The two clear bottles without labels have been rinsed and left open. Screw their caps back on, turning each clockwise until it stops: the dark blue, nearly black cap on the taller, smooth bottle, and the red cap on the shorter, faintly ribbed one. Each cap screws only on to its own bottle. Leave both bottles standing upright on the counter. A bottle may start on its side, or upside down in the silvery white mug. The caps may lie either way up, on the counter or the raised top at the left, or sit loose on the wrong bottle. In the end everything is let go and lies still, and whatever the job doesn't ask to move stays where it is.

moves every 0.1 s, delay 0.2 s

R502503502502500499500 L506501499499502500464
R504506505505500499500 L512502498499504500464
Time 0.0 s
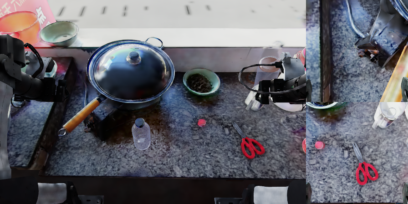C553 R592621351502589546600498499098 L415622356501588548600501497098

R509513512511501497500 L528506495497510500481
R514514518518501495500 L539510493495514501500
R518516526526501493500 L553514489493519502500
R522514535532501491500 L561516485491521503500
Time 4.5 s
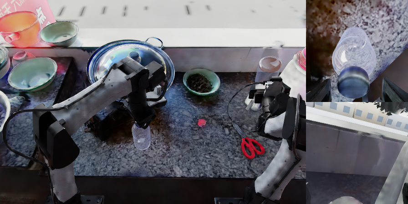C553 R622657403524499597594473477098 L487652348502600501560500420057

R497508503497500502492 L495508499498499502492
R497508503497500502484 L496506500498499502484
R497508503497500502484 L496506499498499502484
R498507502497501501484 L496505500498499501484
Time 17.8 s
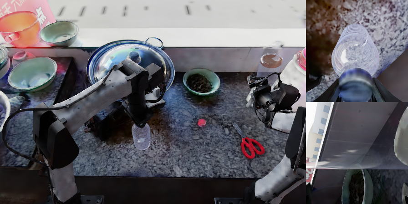C553 R606660400487528595542588480097 L486655347501600500560499420034

R512501505497500509500
R509509501496499510500
R507514498495500509500
R504516496495500508500
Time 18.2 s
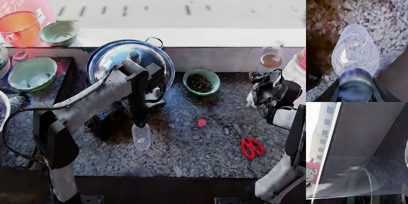C553 R608658403486526595537591481097 L486655347501600500560499420034

R503515496496500507500
R504512496496500508500
R506509496496500509500
R507506497496500511500
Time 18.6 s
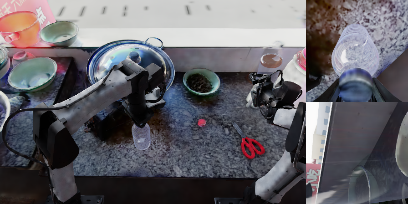C553 R608661403484528595532592479097 L486655347501600500560499420034

R508506497495500513500
R508506497495500514500
R508507496494500514500
R508508495493500515500
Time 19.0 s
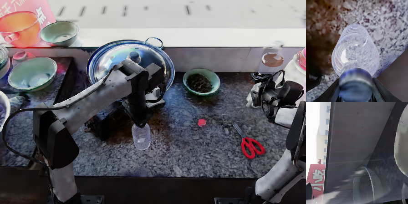C553 R609660404481527595524595478097 L486655347501600500560499420034

R508509495493500515500
R507510495493500514500
R506512494493501512500
R504513494493501510500
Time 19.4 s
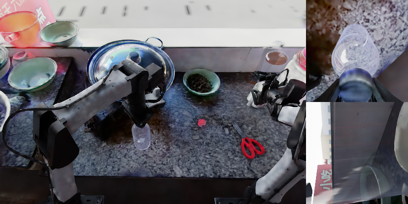C553 R611658405478526594514596477097 L486655347501600500560499420034

R503514494494501508500
R504514494494501506500
R505514494494501505500
R505514494494501504500
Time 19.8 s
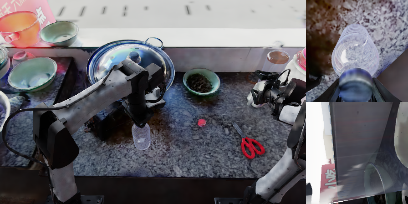C553 R611658405476526594510597476097 L486655347501600500560499420034

R505514494494502504500
R503513495495501503500
R501510497496501502500
R500503498
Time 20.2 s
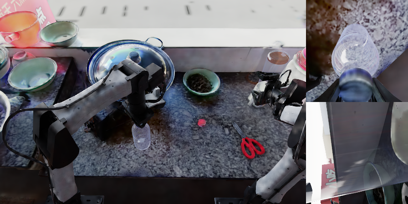C553 R612662403475530592506595471097 L486655347501600500560499420034

R499496500
R499493501503500498500
R499493501503500498500
R499493501503500498500
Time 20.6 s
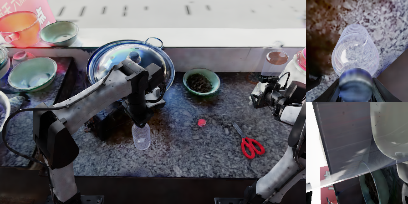C553 R612663403475532592504595468097 L486655347501600500560499420034

R499494501503500498500
R499493501503500498500
R499494501
R499494501
R499495500
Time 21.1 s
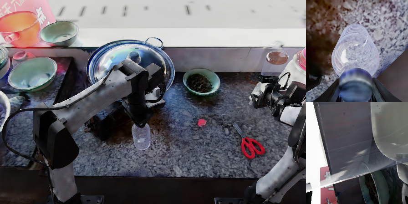C553 R612663403476531592505595470097 L486655347501600500560499420034

R500496500
R500496500
R500497500
R498497499501499499500
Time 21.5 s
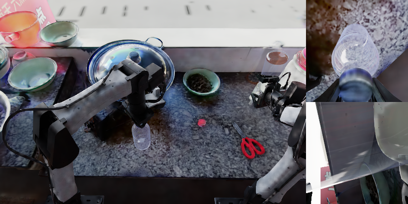C553 R612662403476530592506595471097 L486655347501600500560499420034

R497497498501499498500
R494497496501500495500
R492497495501500492500
R490497494502500489500
R488497494502499488500
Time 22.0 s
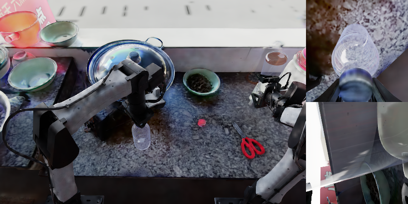C553 R612661402478530593508595471097 L486655347501600500560499420034

R489496488502499489500
R491494482502499489500
R493492476501501489500
R494492473499502488500
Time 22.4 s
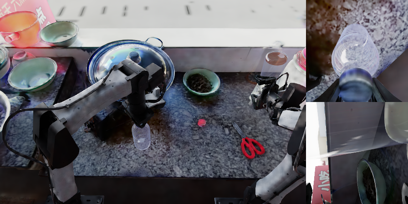C553 R608659398480530594517595474097 L486655347501600500560499420034

R497502479494508483492
R500515486488514479492
R501530495481519473484
R504540498476523469484
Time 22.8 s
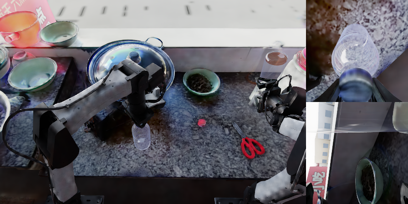C553 R607653391491529595531592475090 L486655347501600500560499420034

R510543497472526464484
R516541495471527460484
R520539495470528457484
R522537496469528454491
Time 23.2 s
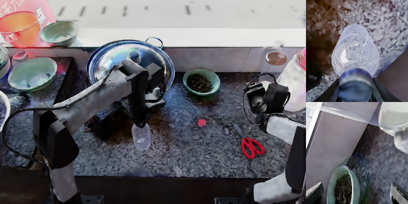C553 R602662392519544588552571453065 L486655347501600500560499420034

R522534495468527452500
R521529493469526451500
R520521491474523458500
R517514490479519466500
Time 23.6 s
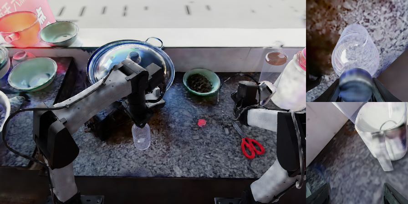C553 R604672394557547568562530427056 L486655347501600500560499420034

R514504491487513477500
R511499495493509486500
R506499497496505492500
R503503499496503495500
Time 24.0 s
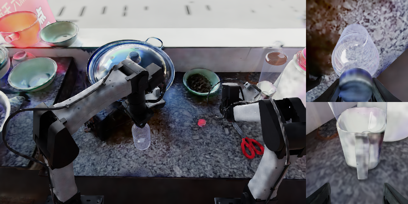C553 R607675392576538553557503418056 L486655347501600500560499420034

R502505500496502497500
R501506501496502497500
R500507501497501498500
R499507500497501499500
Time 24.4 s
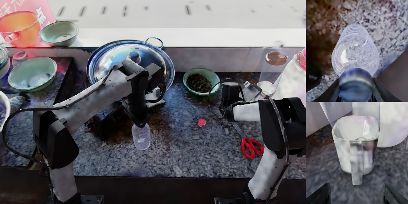C553 R608674392579535551554500416056 L486655347501600500560499420034

R499505499
R500502499
hold
hold
